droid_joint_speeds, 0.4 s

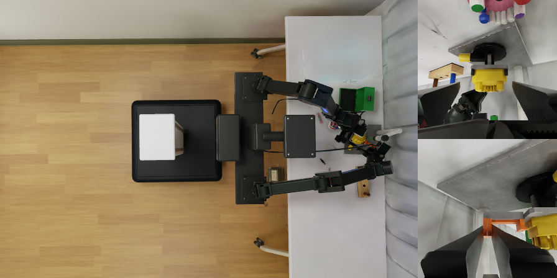R joints 11 156 123 -24 -33 -38, 588 -39 77, 35 61 -71, -86 51 0, 10. L joints -23 125 63 20 8 6, 475 30 97, 64 -41 -65, 53 85 -1, 84. Camera -266 -50 1983, 2 2 -100, 100 1 2

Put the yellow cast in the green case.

[0.00, 0.00, 0.00, 0.00, 0.00, 0.00, 1.00, 0.00, 0.00, 0.00, 0.01, 0.00, 0.01, 0.00]
